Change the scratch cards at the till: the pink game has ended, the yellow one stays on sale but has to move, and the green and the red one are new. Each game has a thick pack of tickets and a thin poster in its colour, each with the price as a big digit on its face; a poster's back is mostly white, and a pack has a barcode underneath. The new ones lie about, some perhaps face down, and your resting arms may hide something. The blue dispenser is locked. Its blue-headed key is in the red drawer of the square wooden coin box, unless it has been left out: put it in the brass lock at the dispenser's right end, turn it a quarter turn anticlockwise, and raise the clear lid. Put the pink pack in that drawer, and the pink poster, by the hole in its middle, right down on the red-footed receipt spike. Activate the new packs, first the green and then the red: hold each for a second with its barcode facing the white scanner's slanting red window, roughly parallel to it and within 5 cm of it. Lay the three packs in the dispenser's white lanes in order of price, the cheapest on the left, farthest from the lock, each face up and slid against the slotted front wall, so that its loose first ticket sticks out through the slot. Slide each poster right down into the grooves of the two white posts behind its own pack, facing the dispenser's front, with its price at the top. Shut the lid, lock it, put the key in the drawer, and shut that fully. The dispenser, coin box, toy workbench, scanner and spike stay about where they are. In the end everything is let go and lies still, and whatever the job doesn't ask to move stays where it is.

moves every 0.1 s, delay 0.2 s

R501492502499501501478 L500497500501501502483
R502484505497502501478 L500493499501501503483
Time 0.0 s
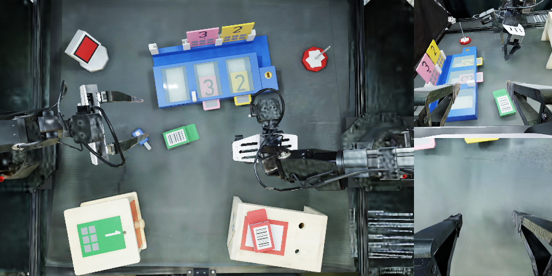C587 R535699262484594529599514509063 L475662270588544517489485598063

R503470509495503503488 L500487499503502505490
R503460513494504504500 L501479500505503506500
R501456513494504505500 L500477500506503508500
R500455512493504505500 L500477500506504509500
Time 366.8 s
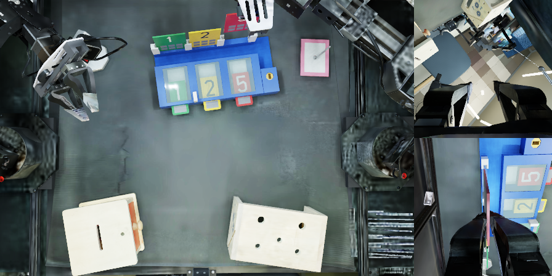C587 R527665326500600501513501401003 L453643268559513420434564461028

R497509495
R497510495
R498510496
R498509495
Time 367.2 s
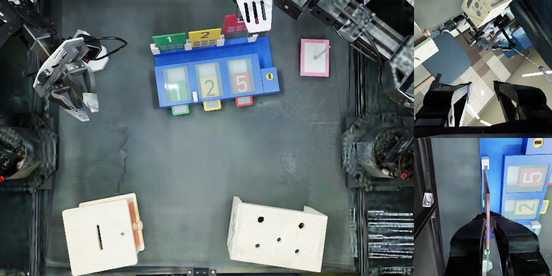C587 R527667326500600501512501401003 L453643268559513420434564461028

R497507495
R497506495
R498506495
R498505495
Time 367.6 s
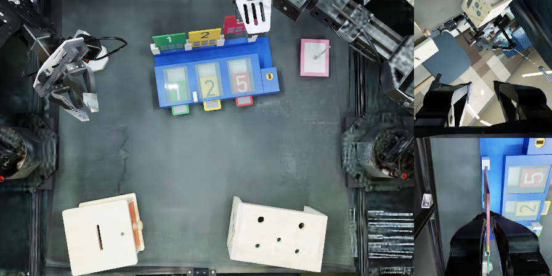C587 R527668327500600501512501401003 L453643268559513420434564461028

R498504495
R498504495
R498503496
R499502497
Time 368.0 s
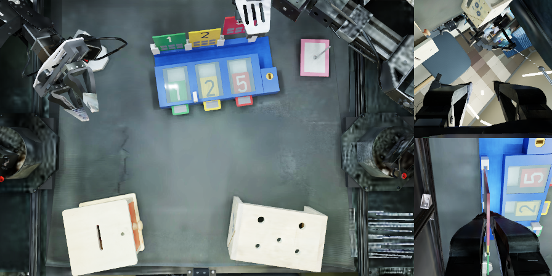C587 R526669326500600500512500401003 L453643268559513420434564461028

R499501498
hold
hold
hold
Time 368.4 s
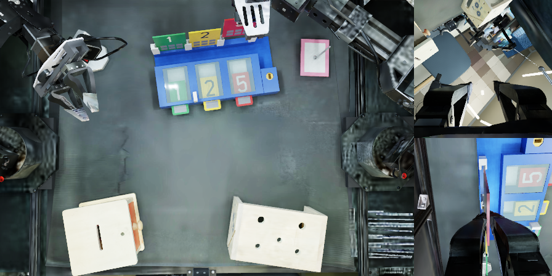C587 R526670325500600500512500401003 L453643268559513420434564461028

hold
R500500500500499500505
hold
R500500500
R500501500
R501502500
R501502501
hold
R501501501501500499500
R501501501
R501502501
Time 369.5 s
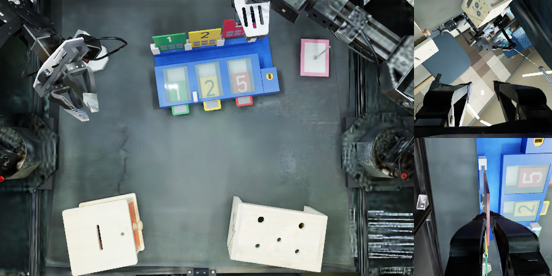C587 R526670325500600500512500401003 L453643268559513420434564461028

hold
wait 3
R501502500
R500504500
R500504500
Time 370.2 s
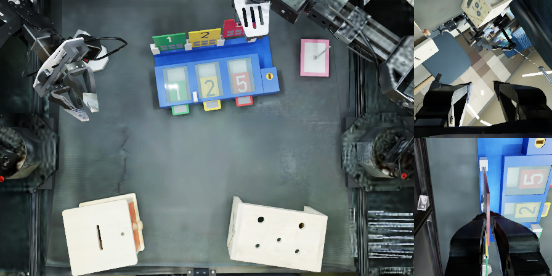C587 R527671326501600501513501401003 L453643268559513420434564461028

R500504500
R500505500
R500506500
R500505500
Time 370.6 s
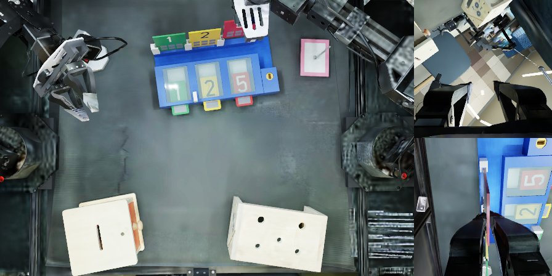C587 R527673326501600501513501401003 L453643268559513420434564461028

R500505500
R500505500
R500506500
R500505500
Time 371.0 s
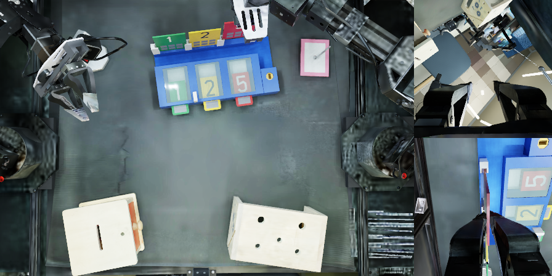C587 R527674326501600501513501401003 L453643268559513420434564461028

R500505500
R500505500
R500506500
R500505500
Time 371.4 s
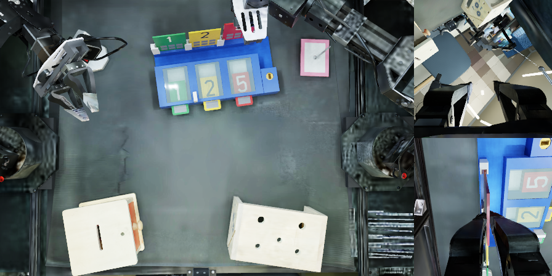C587 R527676326501600501513501401003 L453643268559513420434564461028

R500506500
R500506500
R500507500
R500505500
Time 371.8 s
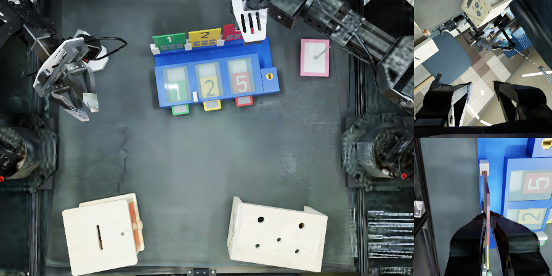C587 R527678326501600501513501401003 L453643268559513420434564461028

R500505500
R500505500
R500507500
R500505500
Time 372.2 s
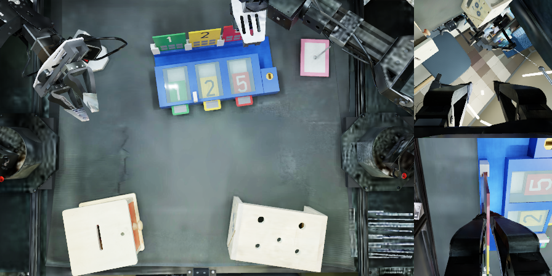C587 R527680326501600501513501401003 L453643268559513420434564461028

R500505500
R500506499
R500506500
R500500500
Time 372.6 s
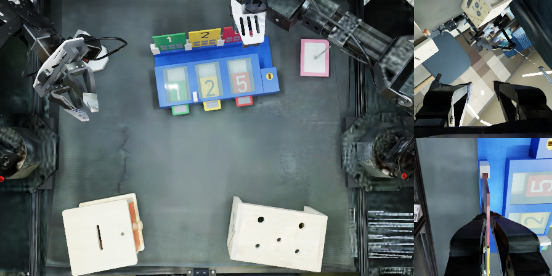C587 R527681326500600501513501401003 L453643268559513420434564461028

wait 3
R500501500500500500519
R500501500500500500519
R500500500500500500513
hold
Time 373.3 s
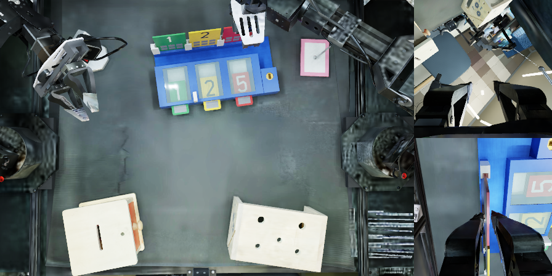C587 R527682326501600501513501401020 L453643268559513420434564461028

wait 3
R500495500
R500491500
R501482499
R501472499
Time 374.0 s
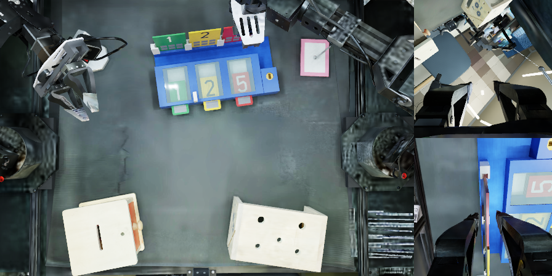C587 R527682325501600500513500401021 L453643268559513420434564461028

R508465493501500502528
R515460487502500502528
R523465482502500502516
R529473477
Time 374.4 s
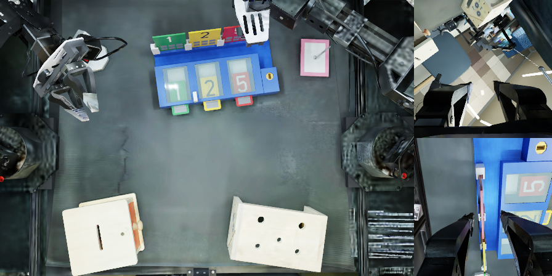C587 R530673323501600500513500401047 L453643268559513420434564461028

R529479478
R530480478
R531482477
R530482478
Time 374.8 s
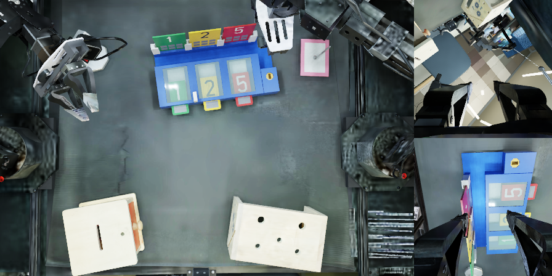C587 R539666316501600501513500401049 L453643268559513420434564461028

R520488486
R518491488
R518492489
R518491488
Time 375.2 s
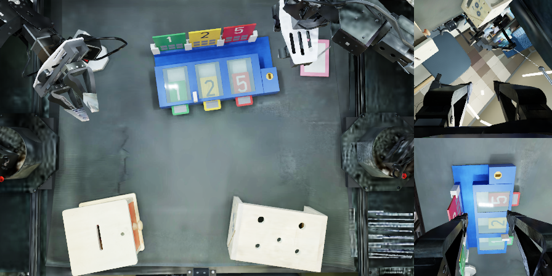C587 R548661309500600501513501401049 L453643268559513420434564461028

R515492490
R513494491
R510496494
R508497496
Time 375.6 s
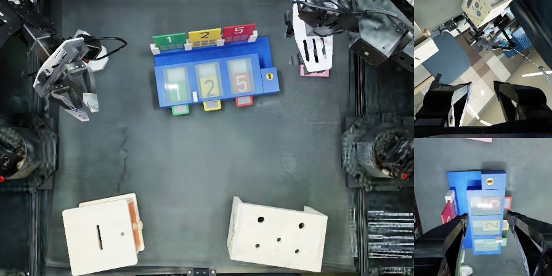C587 R552659306500600501513501401049 L453643268559513420434564461028

R508498496
R507498496
R507498496
R506498497
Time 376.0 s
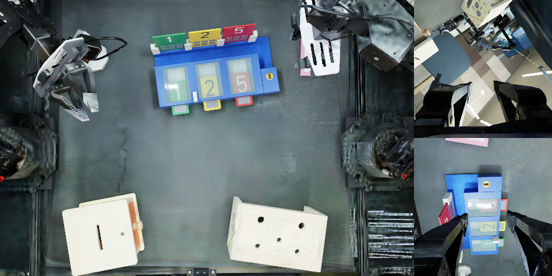C587 R555657304500600501513501401049 L453643268559513420434564461028

R506499497
R504500499
R503500500
R502501500
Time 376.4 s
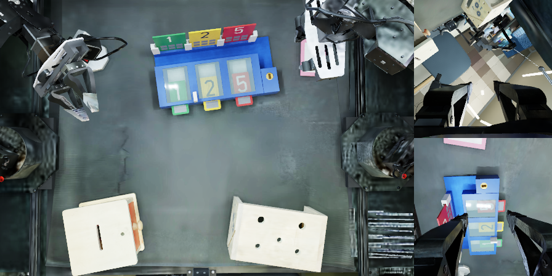C587 R556657303500600502513502401049 L453643268559513420434564461028

hold
hold
hold
hold
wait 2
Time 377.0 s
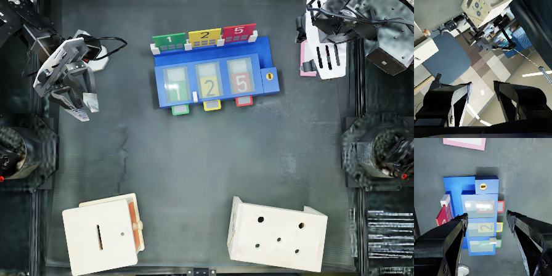C587 R556657303500600501513501401049 L453643268559513420434564461028

hold
hold
hold
hold
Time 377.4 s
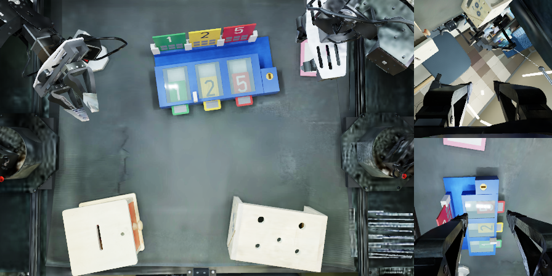C587 R556657303500600501513501401049 L453643268559513420434564461028

hold
hold
hold
hold
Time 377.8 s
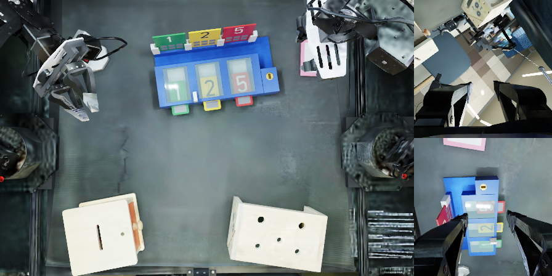C587 R556657303500600501513501401049 L453643268559513420434564461028

hold
hold
hold
hold
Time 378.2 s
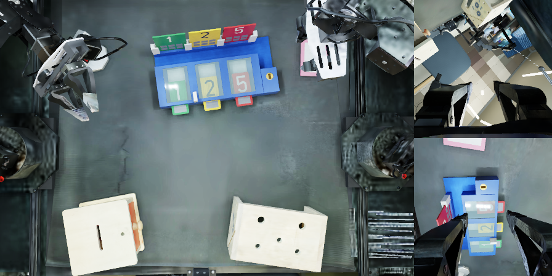C587 R556657303500600501513501401049 L453643268559513420434564461028

done
